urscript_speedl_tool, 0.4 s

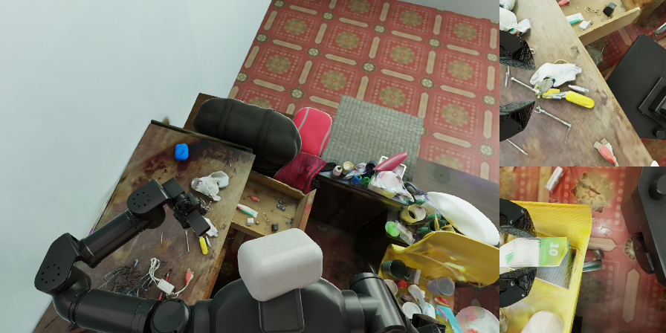R 606 1531 -66, -1 100 9, 24 -8 97, 40. L -208 1084 285, 6 100 -7, -78 0 -63, 41. Camera 1198, -1 91 42, 100 1 0

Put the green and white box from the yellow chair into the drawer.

speedl(in_tool([0.017, 0.009, -0.217, -0.04, 0.03, -0.29]), a=5) # right
rq_move(157) # right
speedl(in_tool([0.000, 0.000, 0.000, 0.00, 0.00, 0.00]), a=5) # left
rq_move(140) # left
